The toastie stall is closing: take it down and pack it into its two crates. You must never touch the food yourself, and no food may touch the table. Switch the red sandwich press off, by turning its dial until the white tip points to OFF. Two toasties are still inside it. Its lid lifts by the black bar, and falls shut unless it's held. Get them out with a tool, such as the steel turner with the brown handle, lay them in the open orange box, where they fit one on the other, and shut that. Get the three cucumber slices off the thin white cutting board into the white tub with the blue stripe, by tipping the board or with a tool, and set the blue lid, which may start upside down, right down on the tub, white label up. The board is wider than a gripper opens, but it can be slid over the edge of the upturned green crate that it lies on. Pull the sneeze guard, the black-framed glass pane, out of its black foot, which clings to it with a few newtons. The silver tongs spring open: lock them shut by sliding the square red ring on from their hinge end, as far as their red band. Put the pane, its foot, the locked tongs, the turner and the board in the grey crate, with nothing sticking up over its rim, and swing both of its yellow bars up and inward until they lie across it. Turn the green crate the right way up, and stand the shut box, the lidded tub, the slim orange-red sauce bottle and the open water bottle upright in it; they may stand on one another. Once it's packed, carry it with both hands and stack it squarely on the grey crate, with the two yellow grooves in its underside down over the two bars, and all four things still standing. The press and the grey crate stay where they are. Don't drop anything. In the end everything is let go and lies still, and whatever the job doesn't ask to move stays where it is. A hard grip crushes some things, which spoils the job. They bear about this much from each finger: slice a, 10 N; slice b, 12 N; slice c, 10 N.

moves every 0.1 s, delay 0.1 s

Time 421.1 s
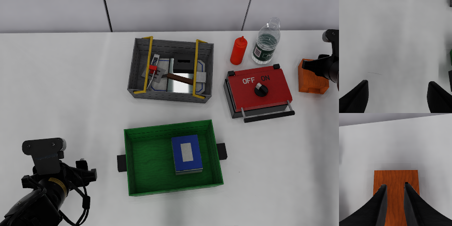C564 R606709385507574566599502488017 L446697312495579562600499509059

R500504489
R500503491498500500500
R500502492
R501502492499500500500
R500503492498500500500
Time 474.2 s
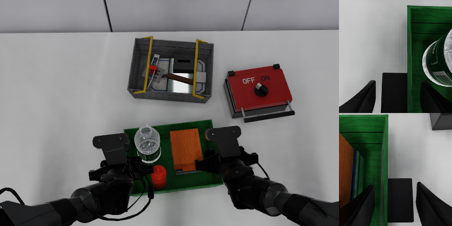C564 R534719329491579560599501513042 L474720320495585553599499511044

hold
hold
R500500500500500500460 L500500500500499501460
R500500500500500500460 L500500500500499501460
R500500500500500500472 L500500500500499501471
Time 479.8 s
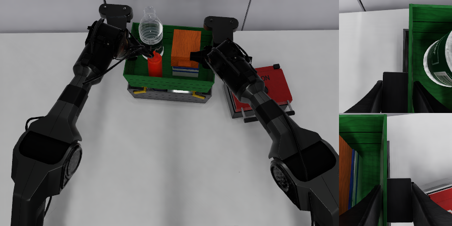C564 R535700386505582557600501490029 L474700390505587549600500491029

R499485505504499500490 L501482507506500499490
R499486504504499501490 L501483506506500499490
R499488503503499501490 L500484505505500499490
R499490502 L500487504504500499490
R499492501 L501489504503501499490
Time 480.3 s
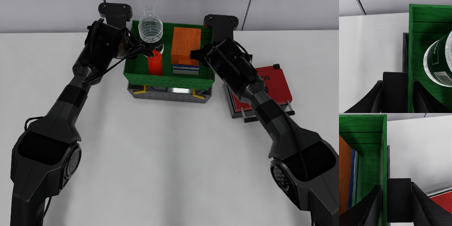C564 R535698387505580559600500491029 L474699391505586551600500491029

R500494501 L501491503
R500497500 L501494503
L501496503
L502497502
L502498501
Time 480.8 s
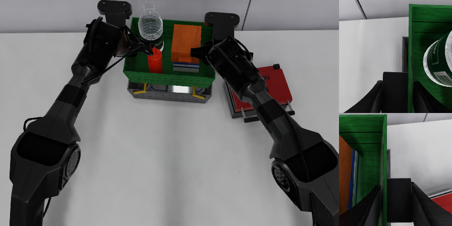C564 R535696387505579561600501491029 L474697391505585552600500491029

L502499501
hold
R499501499
R498502499
R498502499
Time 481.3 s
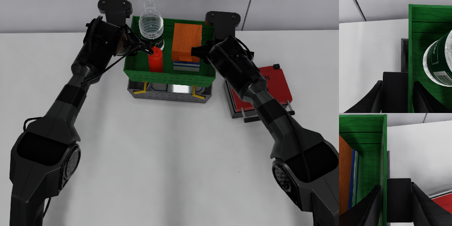C564 R535696387505579561600501491029 L474696391506585553600499490029

R498502499
R498505500 L500504500
R498508501 L500508501500499500490
R499511502 L500510501
R499513501 L500513500
R499513501 L499513499
R499513501 L499513500
R498514501 L498513500
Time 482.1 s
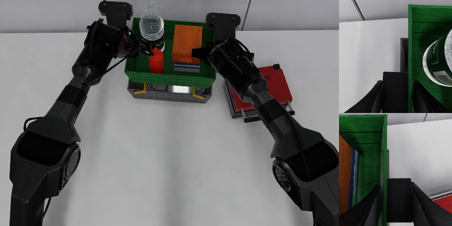C564 R536698388504580560600501491029 L475699392506584553600499490029

R498512501 L498512500
R498510501 L499509500
R498508500 L498507500
R498506500 L498505500
R499506500 L498505500
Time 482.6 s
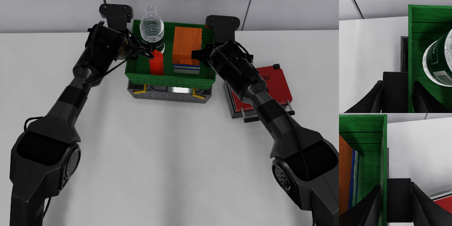C564 R536700388504579561600502491029 L475700392506584554599499490029

R499505500 L498505499
R499504499 L498505499
R500503499 L499504499
R500502499 L499503499
R500502499 L499503499
R500502499 L499503499
R500502499 L499502499
R500502499 L499502499
L499502499
L499502499
L499502499
L499502499
L499502499
L500502499
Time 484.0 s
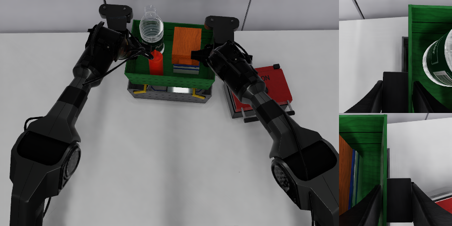C564 R535701388504579561600502491029 L474701392506584554600499490029

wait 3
R500501499499499500516 L499502499500500500515
R500501499499499500516 L500501499500500500515
R500501499500500500513 L500501499499500501513
R503501501 L500506496497503503500
R505500502 L499509496497503503500
R505499502 L499510495497503503500
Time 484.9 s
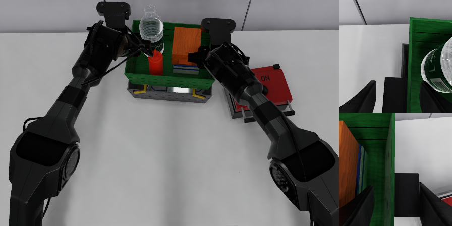C564 R533701387504579561600501493043 L474698393506582556600497493043

R505499502 L499509496497502502500
R504499502 L500508497497501502500
R503498502 L500506498
R501488497 L500492496
R499478493 L501478493
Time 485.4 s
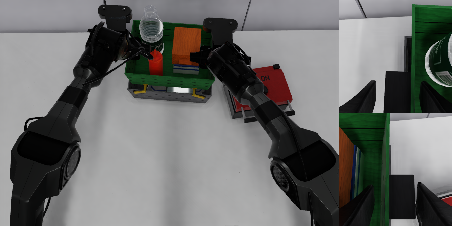C564 R535701387504579561600501492043 L474701392505585553600500492043

R500471489 L499468491
R501469485 L499460490
R509463477 L490452486
R517458471 L480447482
R524455466 L472444479
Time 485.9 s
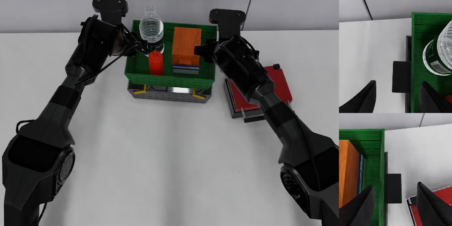C564 R538686382504578563600502492043 L471687387504584554600501491043

R529455466 L465446477
R521472476497500499500 L475465484
R511489487497500499500 L488483491
R503502493497499499500 L498496496
R500506495497499499500 L503499498
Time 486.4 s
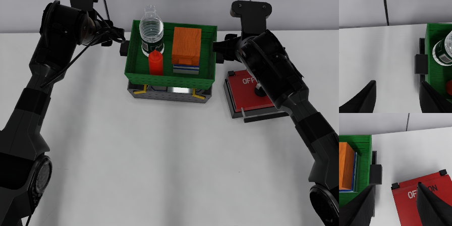C564 R545673375503578563600502492043 L461673382504584554600501492043

R500504496 L503499498
R500502497 L503499498
R500501498 L502499499
L502498499
L501498499
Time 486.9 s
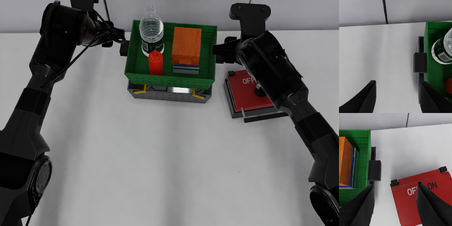C564 R545674374504579561600501493043 L461673382505584554600500492043

L501498500
hold
hold
hold
hold
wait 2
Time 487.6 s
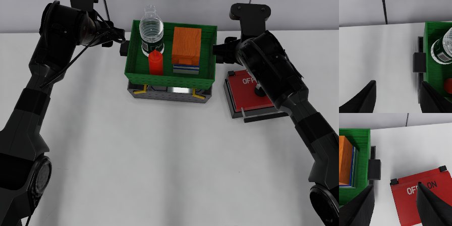C564 R545674374504579561600501493043 L461673382505584554600500492043

hold
hold
hold
hold
hold
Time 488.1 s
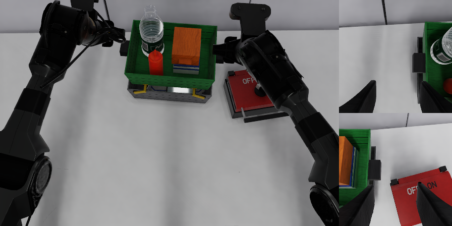C564 R545674374504579561600501493043 L462673382505584554600500492043

hold
hold
hold
hold
hold
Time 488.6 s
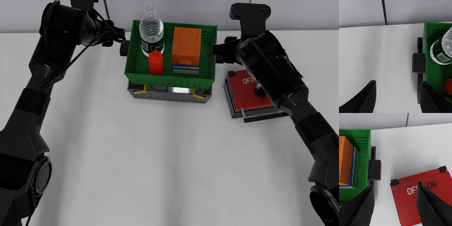C564 R545674374504579561600501493043 L462673382505584554600500492043

done
